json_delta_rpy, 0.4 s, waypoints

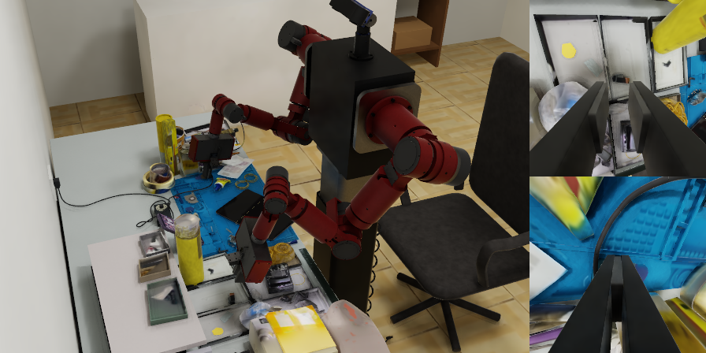R 386 -340 21, 24 4 -97, 96 16 24, 0. L 471 296 124, 27 -23 -94, -13 -97 20, 18. Camera 834 1470 1276, -29 -77 -56, -94 35 0

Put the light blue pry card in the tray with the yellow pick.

{"right": {"position": {"x": 2.9, "y": 13.8, "z": 1.3}, "rotation": {"roll": 0.1, "pitch": 0.1, "yaw": 0.1}}, "left": {"position": {"x": 0.1, "y": 0.0, "z": 0.1}, "rotation": {"roll": 0.1, "pitch": 0.0, "yaw": 0.0}}}
